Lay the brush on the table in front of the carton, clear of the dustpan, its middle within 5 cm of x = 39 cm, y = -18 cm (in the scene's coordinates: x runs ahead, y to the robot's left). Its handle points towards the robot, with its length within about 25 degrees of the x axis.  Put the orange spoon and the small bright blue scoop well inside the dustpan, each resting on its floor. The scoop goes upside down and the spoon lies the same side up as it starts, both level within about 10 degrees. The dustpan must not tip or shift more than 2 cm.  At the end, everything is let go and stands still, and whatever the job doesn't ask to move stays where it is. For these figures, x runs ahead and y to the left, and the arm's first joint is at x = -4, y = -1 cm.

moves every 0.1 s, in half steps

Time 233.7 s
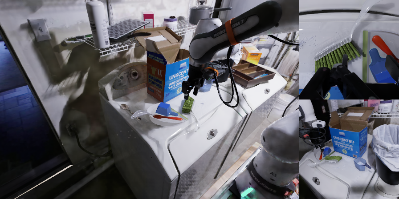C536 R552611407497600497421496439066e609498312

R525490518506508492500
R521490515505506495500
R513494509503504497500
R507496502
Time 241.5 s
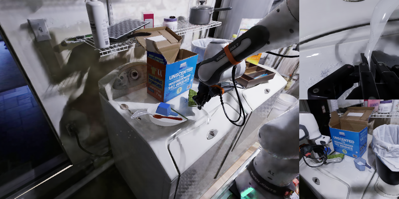C536 R571631412501600502413502451010e606498321

R565502557496440499490
R556508562496440499490
R548512564494440500490
R543514567494440500490
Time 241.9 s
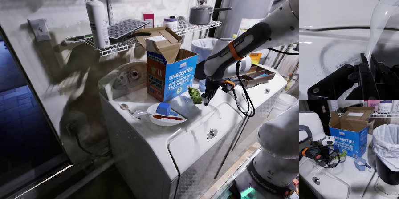C536 R581631419501600502429502429010e607498324

R536516565494444500490
R527516555496456499490
R521522546496464499490
R516524537496470499490
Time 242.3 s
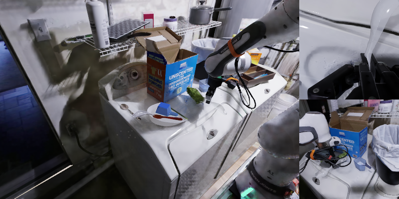C536 R585632426501600501445501416010e607498330

R513526534496474499490
R510528528498480499490
R504528524498486501490
R501530520500490500490
